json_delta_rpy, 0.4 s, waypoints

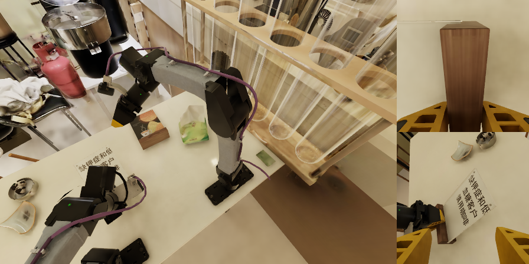R 320 9 249, -3 86 -50, 85 -25 -47, 53. L 168 135 70, 37 -7 -93, -93 -5 -37, 23. Camera -123 4 705, 46 -33 -83, -58 -81 0

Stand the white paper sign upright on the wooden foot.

{"right": {"position": {"x": -17.1, "y": -3.1, "z": 14.6}, "rotation": {"roll": 1.5, "pitch": 0.6, "yaw": 2.7}, "grip": 0.56}, "left": {"position": {"x": 28.8, "y": -14.2, "z": 23.9}, "rotation": {"roll": 0.1, "pitch": -23.3, "yaw": -5.1}, "grip": 0.00}}
